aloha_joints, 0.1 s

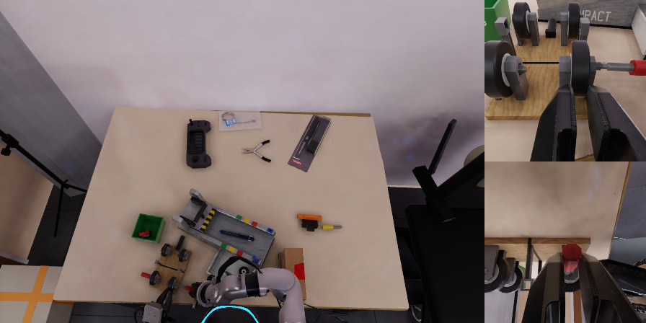R joints -82 -13 79 -8 -86 -43 33, 176 149 42, 16 61 -78, -97 24 -2, 12. L joints 5 79 -74 -3 -34 -68 40, 165 221 35, 94 -24 -26, -25 -97 0, 12. Camera 67 -24 1099, 48 3 -88, 5 -100 -1
[0.080, 1.382, -1.286, -0.049, -0.592, -1.181, 0.703, 0.14, -1.439, -0.222, 1.372, -0.133, -1.509, -0.749, 0.576, 0.15]

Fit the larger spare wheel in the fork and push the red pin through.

[0.082, 1.381, -1.283, -0.051, -0.590, -1.178, 0.708, 0.00, -1.466, -0.189, 1.366, -0.072, -1.500, -0.769, 0.531, 0.00]
